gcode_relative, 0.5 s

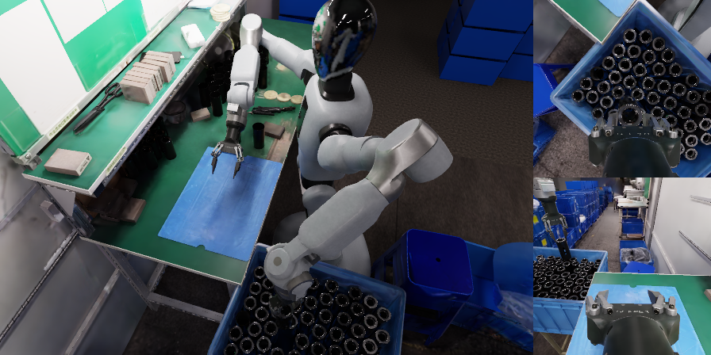R 374 134 195, 26 82 -50, 95 -30 0, 75. L 189 591 127, -1 0 -100, -93 -36 1, 46. Camera 257 899 1093, -3 -64 -77, -100 5 0

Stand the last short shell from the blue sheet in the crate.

T1 G91 G1 X-1.2 Y19.8 Z-3.3 A-0.1 B0.0 C0.0 S76.1
T2 G91 G1 X-5.5 Y16.2 Z-62.0 A0.0 B0.0 C1.1 S30.1
